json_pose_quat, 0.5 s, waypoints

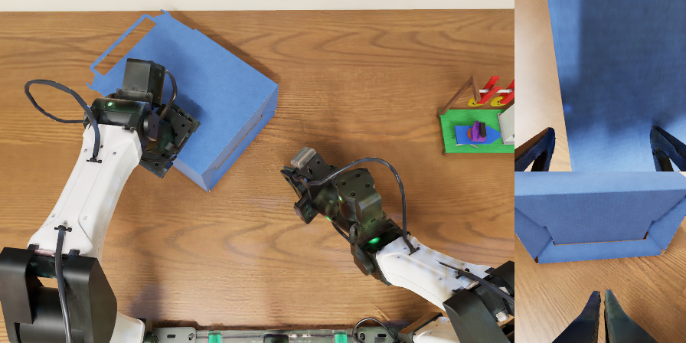R 315 -22 99, 62 66 -42, 73 -69 0, 5. L 363 183 127, 25 -17 -95, 76 -58 30, 73. Camera 53 36 883, 32 0 -95, 0 -100 0
{"right": {"position": [0.315, -0.022, 0.099], "rotation": [0.213, -0.775, -0.334, -0.493], "gripper": 0.005}, "left": {"position": [0.363, 0.183, 0.127], "rotation": [0.133, 0.885, 0.441, 0.075], "gripper": 0.073}}

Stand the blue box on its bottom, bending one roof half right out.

{"right": {"position": [0.304, -0.049, 0.158], "rotation": [0.188, -0.800, -0.304, -0.482], "gripper": 0.042}, "left": {"position": [0.350, 0.194, 0.150], "rotation": [0.113, 0.892, 0.436, 0.048], "gripper": 0.072}}
